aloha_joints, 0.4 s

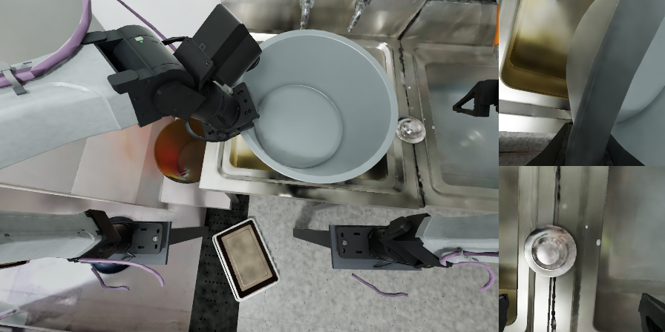R joints -39 95 76 -57 -12 -37, 295 -506 302, 30 1 -95, 0 -100 -1, 89. L joints -50 92 73 -46 5 -70, 237 10 320, 21 -38 -90, 29 -86 43, 14. Camera 38 -4 712, 27 1 -96, 2 -100 -1
[-0.865, 1.599, 1.276, -0.805, 0.089, -1.228, 0.15, -0.688, 1.667, 1.330, -0.996, -0.201, -0.654, 1.00]

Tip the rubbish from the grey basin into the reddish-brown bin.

[-0.883, 1.778, 1.339, -0.729, 0.225, -1.432, 0.00, -0.688, 1.667, 1.330, -0.995, -0.201, -0.654, 1.00]
